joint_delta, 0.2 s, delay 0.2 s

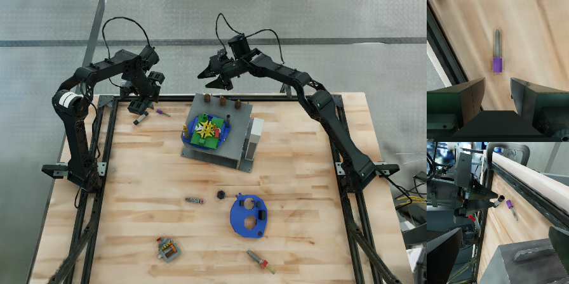R joints -48 152 127 -13 -54 51, 382 62 113, -19 92 -35, 18 -31 -93, 79. L joints 63 115 83 -57 10 -94, 318 261 54, -7 -18 -98, -92 39 -1, 30. Camera -310 19 1023, 43 1 -90, 0 -100 -1

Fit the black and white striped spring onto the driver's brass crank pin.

R500500500500500500501 L496505492513496497501
